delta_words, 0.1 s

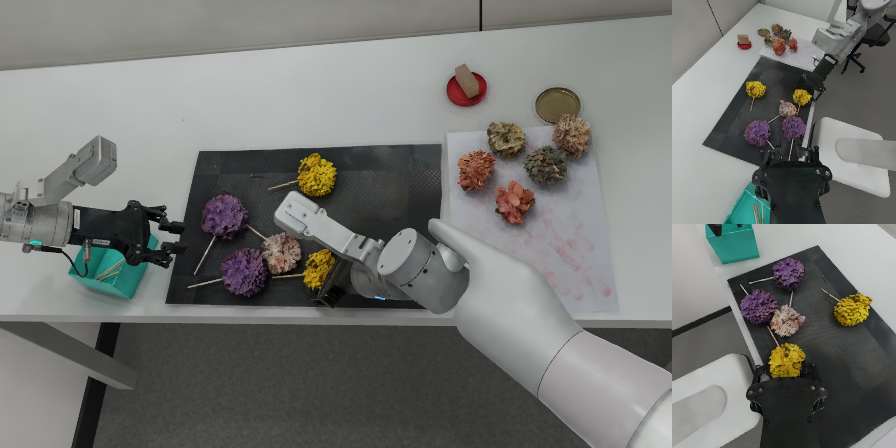R -179 825 344, -58 74 34, 50 0 87, 49. L -366 725 374, 71 69 13, 27 -11 -96, 27. Camera 853, -17 88 45, 98 19 0

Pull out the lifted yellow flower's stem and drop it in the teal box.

R up 3 tipaway 0 close 43 L right 15 up 1 near 3 tipaway 1 cw 1 tipright 4 open 1
